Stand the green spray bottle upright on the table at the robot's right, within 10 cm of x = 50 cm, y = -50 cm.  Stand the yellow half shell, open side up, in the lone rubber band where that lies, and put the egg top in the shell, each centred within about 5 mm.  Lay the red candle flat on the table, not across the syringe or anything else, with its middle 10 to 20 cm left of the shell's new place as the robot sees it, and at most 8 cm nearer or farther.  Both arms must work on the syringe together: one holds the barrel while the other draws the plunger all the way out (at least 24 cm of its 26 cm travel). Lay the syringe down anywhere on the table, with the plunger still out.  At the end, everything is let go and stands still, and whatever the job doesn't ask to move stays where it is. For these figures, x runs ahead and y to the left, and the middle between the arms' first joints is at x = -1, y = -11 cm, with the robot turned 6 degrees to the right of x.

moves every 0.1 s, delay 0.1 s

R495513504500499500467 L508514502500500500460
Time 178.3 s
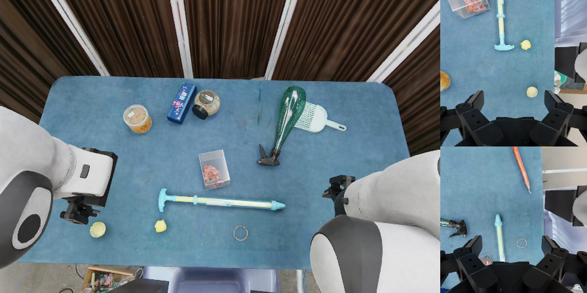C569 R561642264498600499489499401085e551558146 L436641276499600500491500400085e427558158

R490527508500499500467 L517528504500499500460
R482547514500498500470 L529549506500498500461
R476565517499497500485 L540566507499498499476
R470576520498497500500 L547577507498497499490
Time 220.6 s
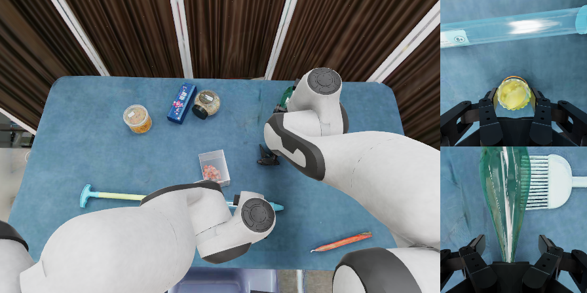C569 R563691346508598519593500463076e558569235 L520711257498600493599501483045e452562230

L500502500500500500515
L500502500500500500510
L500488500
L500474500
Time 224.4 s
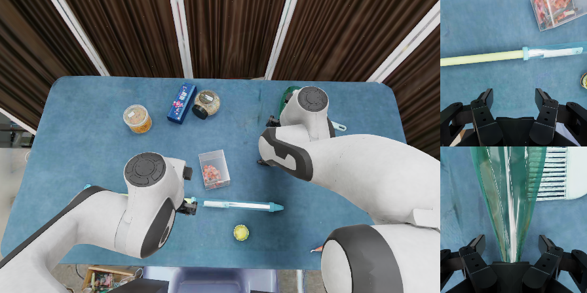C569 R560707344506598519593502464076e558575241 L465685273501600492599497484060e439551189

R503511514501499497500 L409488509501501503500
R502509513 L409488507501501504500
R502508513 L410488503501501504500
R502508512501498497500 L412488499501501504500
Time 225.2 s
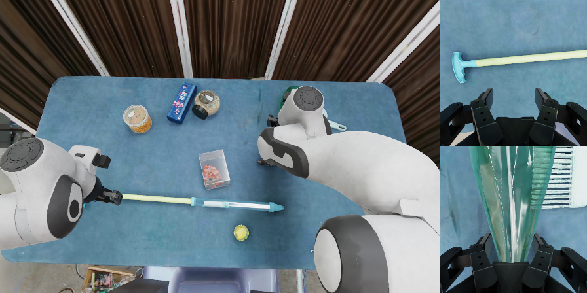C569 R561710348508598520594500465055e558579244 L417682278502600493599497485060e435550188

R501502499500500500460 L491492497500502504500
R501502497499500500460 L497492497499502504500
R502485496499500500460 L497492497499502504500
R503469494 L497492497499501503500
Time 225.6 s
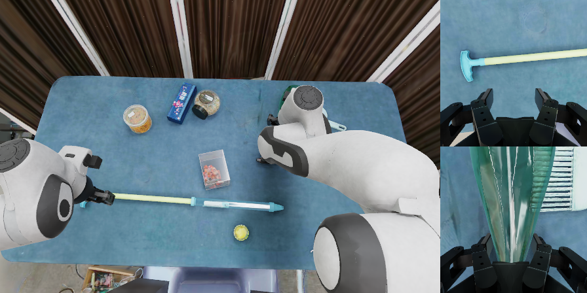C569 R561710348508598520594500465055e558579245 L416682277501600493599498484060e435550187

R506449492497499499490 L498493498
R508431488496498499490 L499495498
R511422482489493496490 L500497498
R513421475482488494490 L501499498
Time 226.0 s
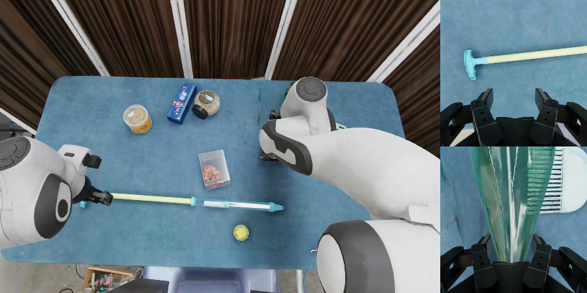C569 R563699348511598516594496465055e557575241 L415680277499600493599500483060e435550186

R515429470474482492490 L502501499
R517437470469479490490 L502502499
R518448472466476489490 L502503499
R518455475464476489490 L501503499
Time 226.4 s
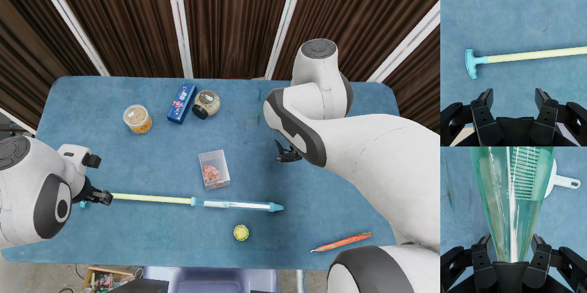C569 R569679339522597490596477485055e556571237 L415679277498600493599500484060e435550185

R517462478463475489490 L500503499
R515468481462475489490 L500502499
R514474482462475489490
R514476483461476490490
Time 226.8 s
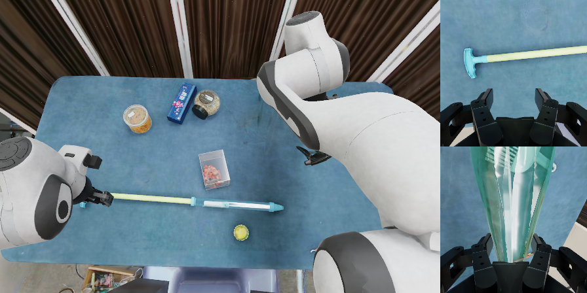C569 R576668331542583463591463519055e554576242 L415680277499600492599500484060e435550185

R515480482461477490490
R516481482460477490490
R517486481460477489490
R517489480459478489490
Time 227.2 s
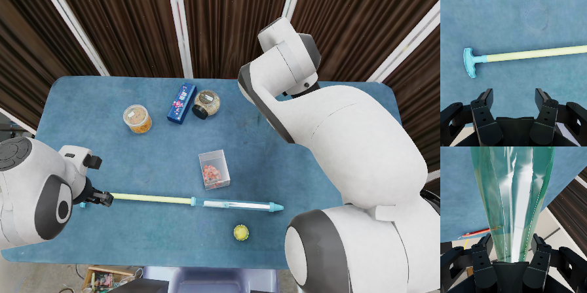C569 R582664326564557448576463553055e549586250 L415680276499600492599500484060e435550185

R516493478459478489490
R516496477459479489490
R516499476461481490490
R516499474462482491490
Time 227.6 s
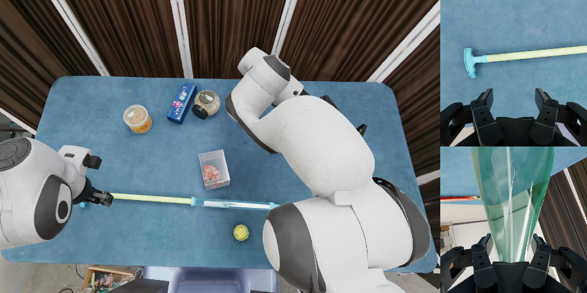C569 R586665323582526449556478579055e544592253 L415680277499600492599500484060e435550185

R514502475468486493490
R511505477473490495490
R507507481481494498490
R504508486487498500490
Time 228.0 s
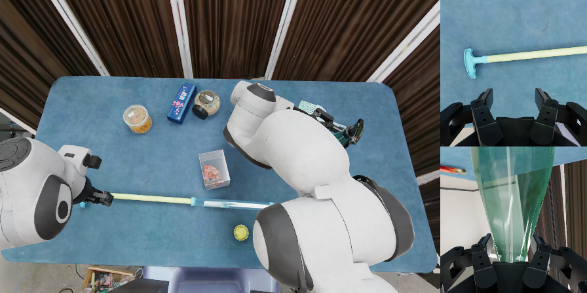C569 R590670318590507456544493590055e541595254 L415680277499600493599500484060e435550185

R502507490491499501490
R502506493493500502490
R501504494494501503490
R502504493494501503490
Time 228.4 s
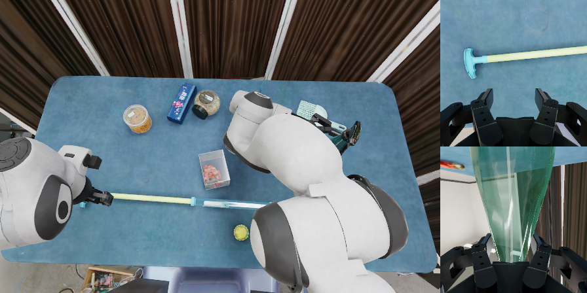C569 R590672318590504457543495590055e540596254 L415680277499600493599500484060e435550185

R502504493494501503490
R502504493494501503490
R502504493494501503490
R502504493494501503490
R501504493495501503490
R500503493496501503490
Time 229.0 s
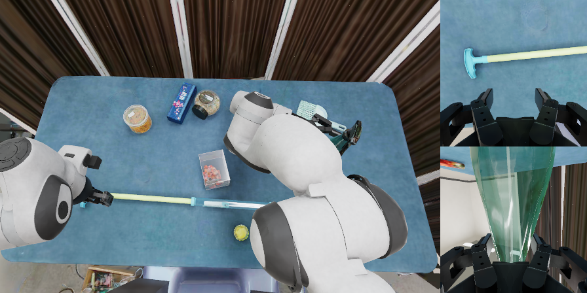C569 R591672318590503457543497590055e540596255 L415680277499600493599500484060e435550185

R499503493497501503490
R499503493497501503490
R499503493498501503490
R499503494498501502490
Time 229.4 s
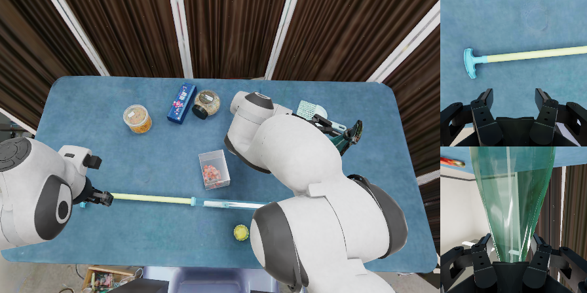C569 R591672318590503457543499590055e540596255 L415680277499600493599500484060e435550185

R499503494
R499503494
R498503494
R498503494
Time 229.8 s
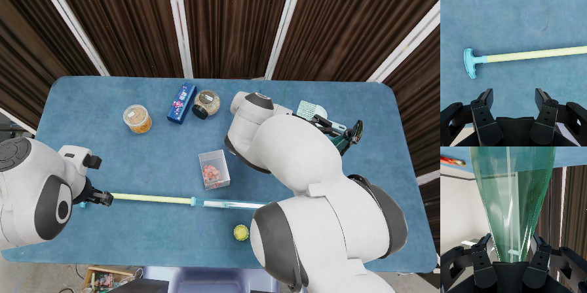C569 R591672317590503457543500590055e540596255 L415680277499600493599500484060e435550185

R498503494
R498503494
R498503495
R498503495
R498503495
R498503495500501502530
R497503495500501502530
R496503496500501502530
R496501497500501501522
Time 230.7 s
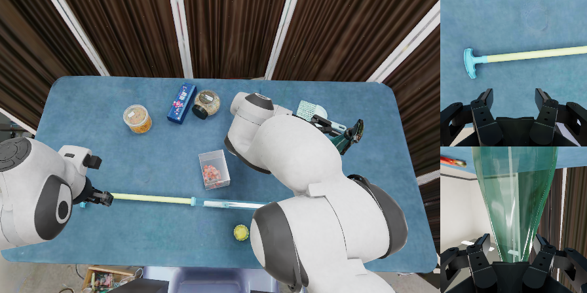C569 R591673316590503457543501590075e540596255 L415680277499600493599500484060e435550185

R481497507501501501510
R467495516
R449493524503501501500
R436492529504502500500
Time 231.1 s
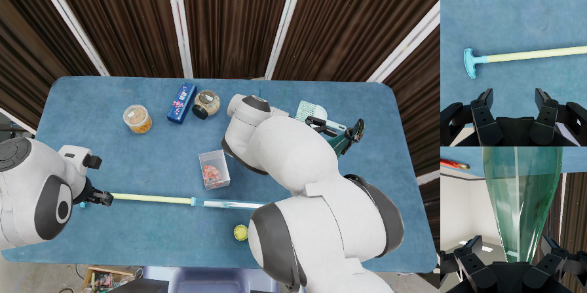C569 R585674318591505458541502591085e538598255 L415680277499600493599500484060e435550185

R438494517513502501475
R446497503522503503475
R464498481534503505478
R478495465542502507493
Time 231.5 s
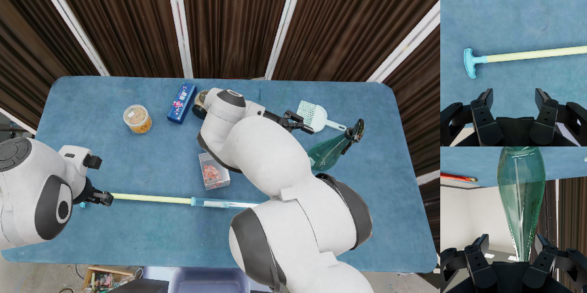C569 R567677321591513460541490591060e533597253 L415680277499600492599500484060e435550185

R489490449550501510500
R493485434555500512500
R496482423558501513500
R497482416560501513500
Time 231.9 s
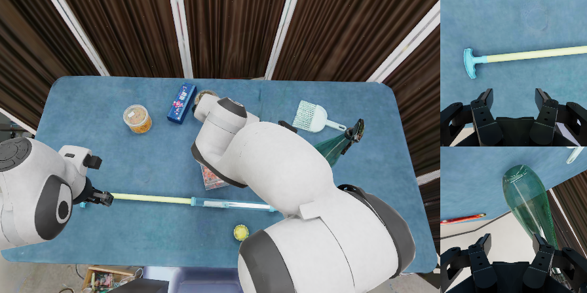C569 R562680310588539474544451575060e536579240 L415680277499600492599500484060e435550185

R503486414560507513500
R508491416559511514500
R519495424556520515484
R528498432552526516484
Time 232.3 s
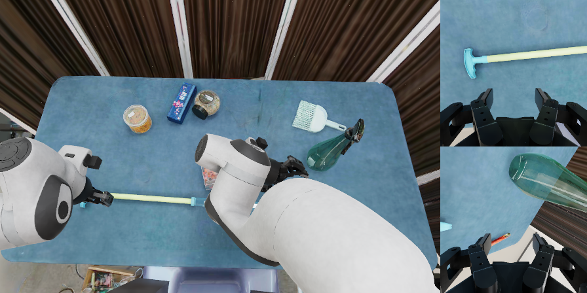C569 R561681286580560494558426533058e544558214 L415680277499600492599500484060e435550185

R538501443546533518486
R545503452541538521500
R551505461534543523500
R553507466529547525500
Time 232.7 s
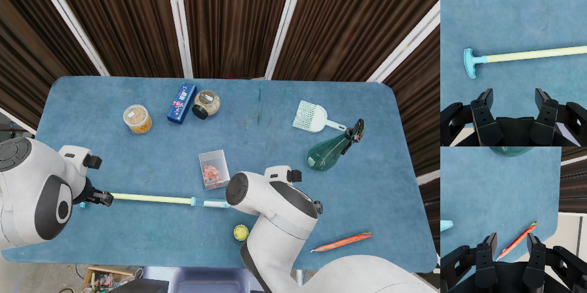C569 R572686269564577495575437480044e552551194 L415680277499600492599500484060e435550185

R553508469525549527500
R552509472523550528500
R550509475522549527500
R547509476520546526500
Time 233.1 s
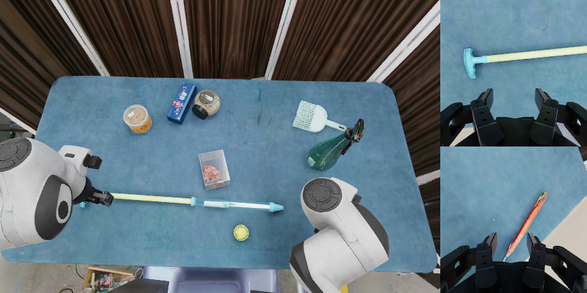C569 R588692259534593488566467432044e559550185 L415680277499600492599500484060e435550185

R541508479517540523500
R536506483515534520500
R528503488512528516500
R523503492510522513500
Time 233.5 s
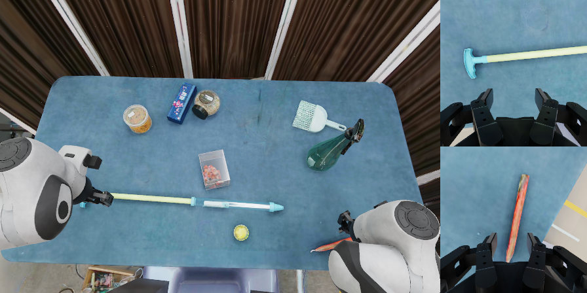C569 R599695253510599493541490410044e563550182 L415680277499600492599500484060e435550185

R514500497507514508500
R508499501504507503500
R502498504502503501500
R500498506
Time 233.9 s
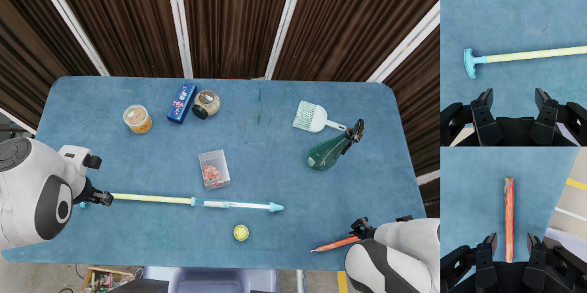C569 R604696250501600498528498404044e565551180 L415680277499600493599500484060e435550185

R500498506
R500498506
R500498505
R500498504
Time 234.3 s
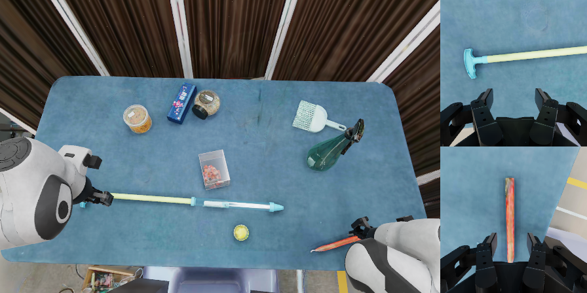C569 R604696250500600499527499404044e565551180 L415680277499600493599500484060e435550185

R501499503
R501499502
R502499502
R502499501
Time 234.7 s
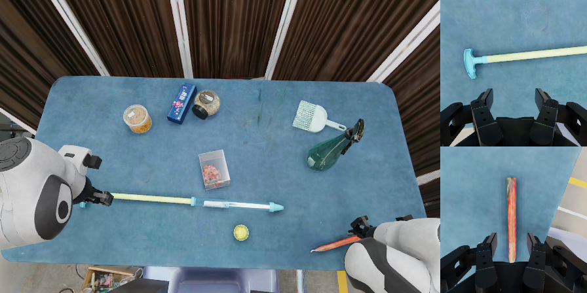C569 R604696251500600500526500404044e565551180 L415680277499600493599500484060e435550185

R502499501
hold
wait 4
R499512499
R499524499
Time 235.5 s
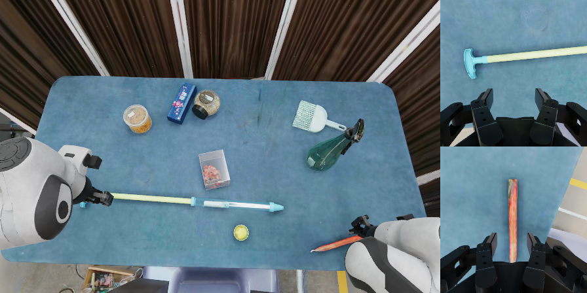C569 R604696251500600500527500404044e566551182 L415680277499600493599500484060e435550185

R499534498
R500542497
R501539495
R503533494498500497500
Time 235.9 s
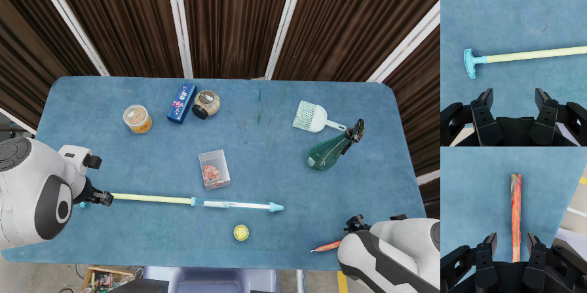C569 R602703252498600501526502404044e566551191 L415680277499600493599500484060e435550185

R504526495499500497500
R504520497
R504512499
R504507500
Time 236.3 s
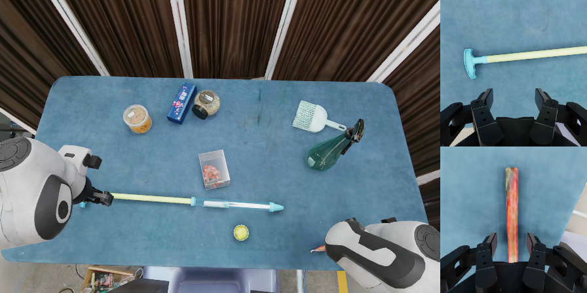C569 R602711251499600500527500404044e565554204 L415680277499600493599500484060e435550185

R505503500
R505501500
R505500499
R505500499
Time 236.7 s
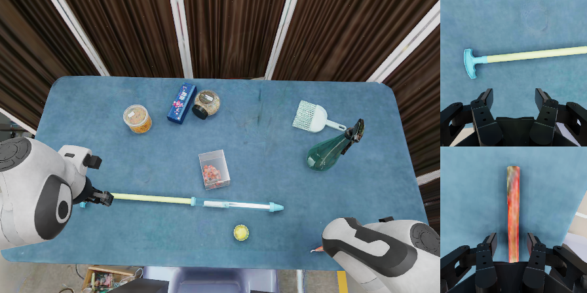C569 R602712251500600500527500404044e564554207 L415680277499600493599500484060e435550185

R504501498500501499460
R503501498500501500460
R502501498499500500460
R501501499499500500474
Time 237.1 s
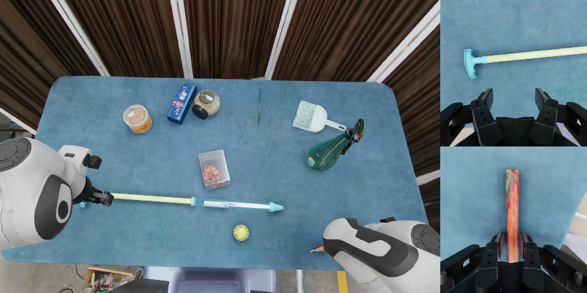C569 R603712251500600500526500403021e565554207 L415680277499600493599500484060e435550185

R500501499499500500484
R500501499499500500484
R500485499499500500484
R500468500
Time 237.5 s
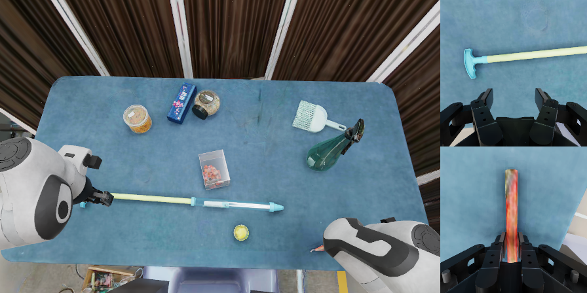C569 R604712251501600500527499404016e565554204 L415680277499600493599500484060e435550185

R488451503e509487410
R472436509503503502490e504487386
R444440520506503503490
R424451525507502504490
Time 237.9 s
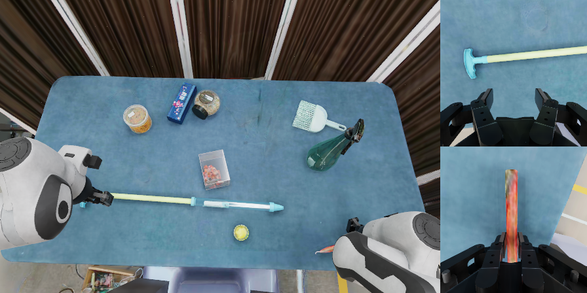C569 R603703251504600494527494404016e566552195 L415680277499600493599500484060e435550185

R408468524506501503490
R401483520503500502490
R399491514
R400494510
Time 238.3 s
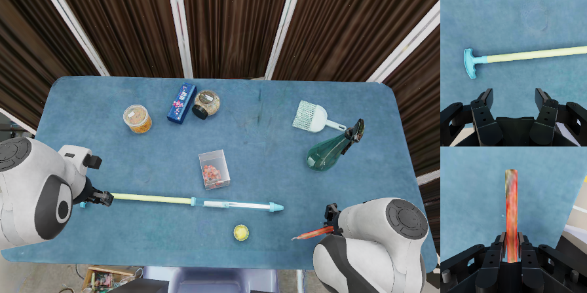C569 R577694261503600500528499404016e563550180 L415680277499600493599500484060e435550185

R402492503500502503490
R404491497500503503490
R406491487500503502490
R408490480500502502490
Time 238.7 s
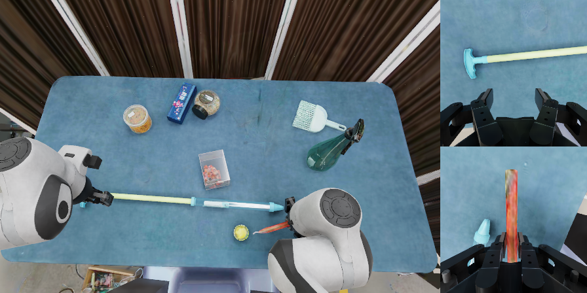C569 R549694264502600499528499404016e559550182 L415680277499600493599500484060e435550185

R408491476
R409491474501502502490
R410493478501503502490
R410494484500503502490
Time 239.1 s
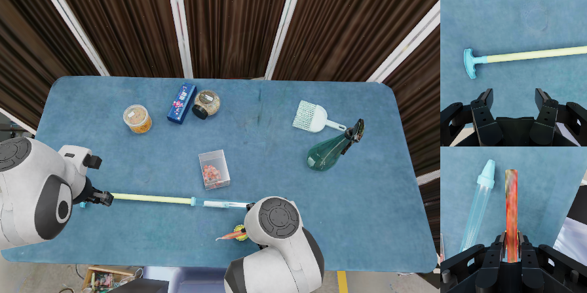C569 R521693258502600500528499404016e555550183 L415680277499600493599500484060e435550185

R410498493500503501490
R409503500
R416515504498503500490
R424524505498503500490
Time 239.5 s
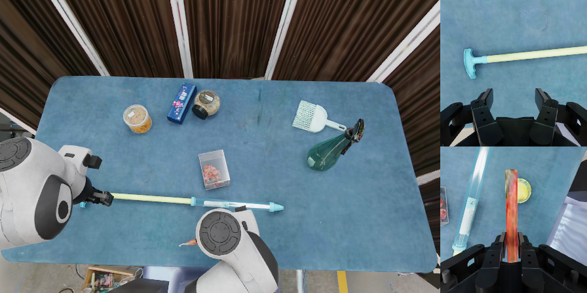C569 R496692255501600502529502404016e548551188 L415680277499600493599500484060e435550185

R447539505498503500490
R467549505498503500490
R485545504
R494537504
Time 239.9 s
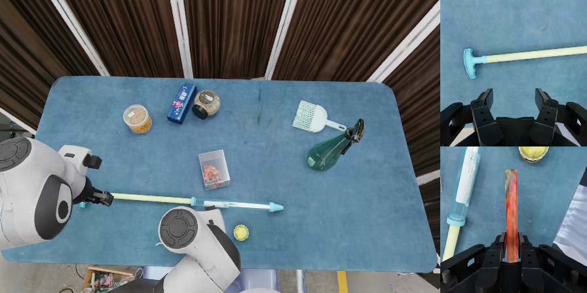C569 R483704255500600499528499404016e536554202 L415680277499600493599500484060e435550185

R496524504
R497515506502502500490
R497505506503502500490
R498499506503502500490
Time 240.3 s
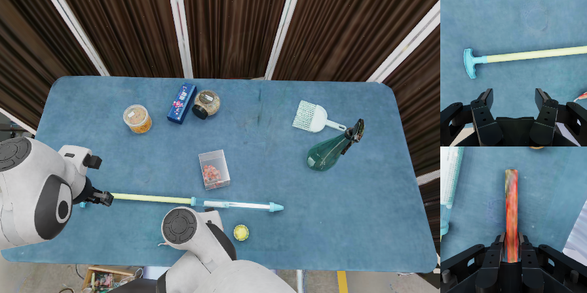C569 R482712255501600497527497404016e531558209 L415680277499600493599500484060e435550185

R498498505503501500490
R498498504
R498498504
R498498504
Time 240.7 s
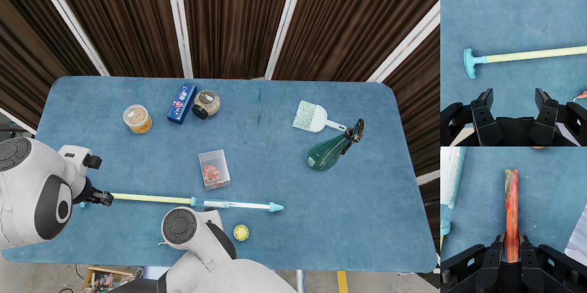C569 R482712256501600498527498404016e530558210 L415680277499600493599500484060e435550185

R498498503
R498498501
R499498501
R499499500
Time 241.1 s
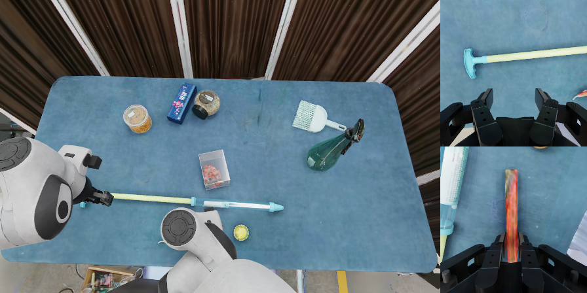C569 R482712256501600500526500404016e530558209 L415680277499600493599500484060e435550185

hold
hold
hold
R500498500500500500520
R500497500500500500520
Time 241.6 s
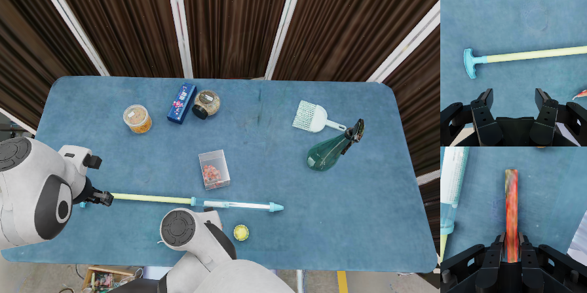C569 R482712256501600500526500404016e530558209 L415680277499600493599500484060e435550185

R501497500500500500520
R501496500500500500510
R501483499
R501469499
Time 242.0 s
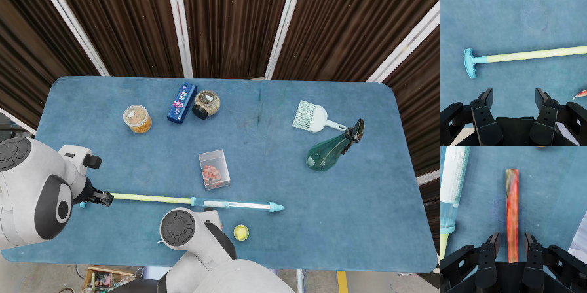C569 R482711257501600500526500404036e530558209 L415680277499600493599500484060e435550185

R502451499
R503436497
R504431495
R504433492
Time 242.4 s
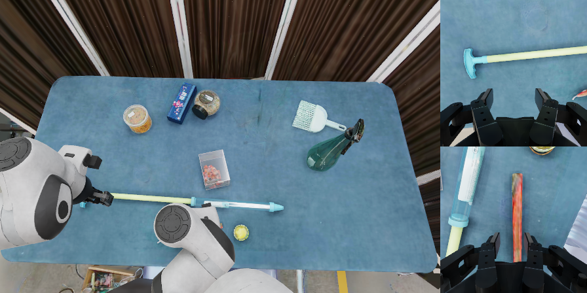C569 R481699259502600501526501403036e536555202 L415680277499600493599500484060e435550185

R505453490
R505472489
R505489488497499501500
R505498487496498501500
